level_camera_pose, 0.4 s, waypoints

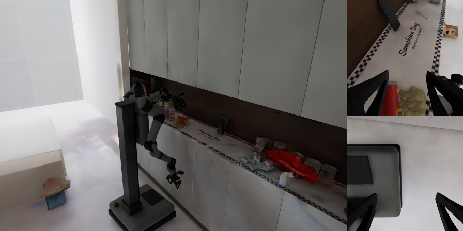R 5 1278 1688, 6 100 5, 67 0 -75, 89. L 94 660 2017, 67 53 -53, -61 -3 -79, 57. Base. Camera 849, 0 34 94, 100 0 0
R501819672506600505567500425089 L524665754567553447439497421057 B500500500

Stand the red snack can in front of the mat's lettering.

R501820672506600505567500425089 L526671759541586469447495415090
